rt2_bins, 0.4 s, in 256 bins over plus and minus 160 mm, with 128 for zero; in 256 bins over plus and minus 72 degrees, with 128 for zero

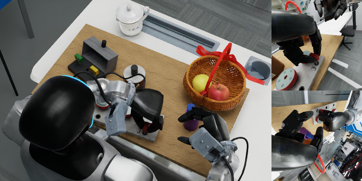R 248 -163 194, -12 80 -59, 84 40 36, 37, tips 11 62 136, 7 107 128, -39 46 65. L 252 -56 108, -5 -1 -100, -8 100 0, 10, tips 1 -74 121, 6 -96 122, -41 -44 58. Camera -313 -317 1216, 50 26 -83, 46 -89 0

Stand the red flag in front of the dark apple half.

0 128 128 128 128 128 128 138 128 128 128 128 128 128 128 128 128 128 129 123 128 128 128 255 128 128 128 128 128 128 128 128 128
